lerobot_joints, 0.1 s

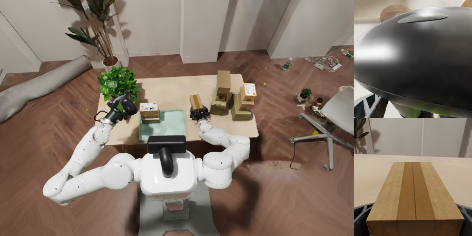R joints -46 -51 0 -69 70 -26 -27, 587 -183 25, 95 17 -26, 17 -99 0, 72. L joints 137 -21 -116 -118 -4 -23 10, 445 263 345, 84 -53 10, -20 -49 -84, 49. Camera -199 -46 1256, 49 1 -87, 0 -100 -2
{"right_j1.pos": -46.0, "right_j2.pos": -50.8, "right_j3.pos": 0.0, "right_j4.pos": -68.9, "right_j5.pos": 69.6, "right_j6.pos": -26.4, "right_j7.pos": -27.2, "right_grip.pos": 88, "left_j1.pos": 137.2, "left_j2.pos": -21.4, "left_j3.pos": -116.5, "left_j4.pos": -117.9, "left_j5.pos": -4.4, "left_j6.pos": -22.9, "left_j7.pos": 9.6, "left_grip.pos": 60}

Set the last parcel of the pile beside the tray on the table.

{"right_j1.pos": -45.7, "right_j2.pos": -50.4, "right_j3.pos": 0.0, "right_j4.pos": -69.8, "right_j5.pos": 69.6, "right_j6.pos": -26.0, "right_j7.pos": -27.8, "right_grip.pos": 39, "left_j1.pos": 137.2, "left_j2.pos": -21.4, "left_j3.pos": -116.5, "left_j4.pos": -117.9, "left_j5.pos": -4.4, "left_j6.pos": -22.9, "left_j7.pos": 9.6, "left_grip.pos": 6}
